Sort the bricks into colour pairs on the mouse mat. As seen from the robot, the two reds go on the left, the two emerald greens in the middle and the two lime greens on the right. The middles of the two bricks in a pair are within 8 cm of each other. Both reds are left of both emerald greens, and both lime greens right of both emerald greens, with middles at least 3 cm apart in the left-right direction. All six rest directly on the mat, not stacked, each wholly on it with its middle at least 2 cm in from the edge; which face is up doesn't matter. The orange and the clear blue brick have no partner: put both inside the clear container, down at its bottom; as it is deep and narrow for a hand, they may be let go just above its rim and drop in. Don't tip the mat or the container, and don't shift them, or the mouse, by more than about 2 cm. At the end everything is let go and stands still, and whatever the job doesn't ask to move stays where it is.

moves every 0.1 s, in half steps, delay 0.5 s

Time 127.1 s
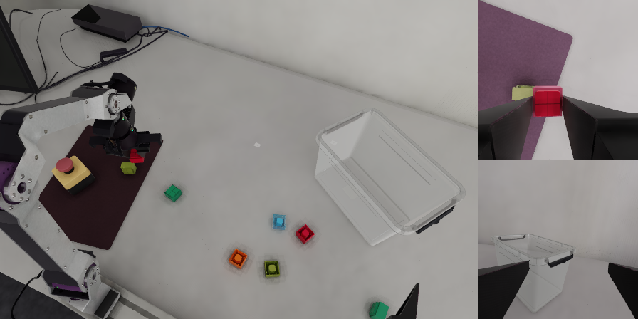C558 R581629268544501590589488457089 L429667362498598518600501508031

L447570541497494499490
L476566518
L492558506
L496538502
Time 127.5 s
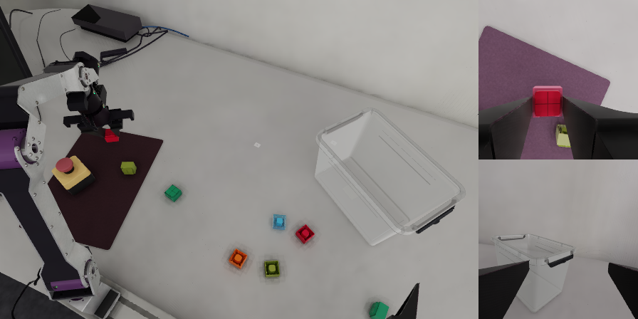C558 R581629268544501590589488457089 L409667380496598518599501516031

L497524499
L498516496
L497514495
L498510496499500498523
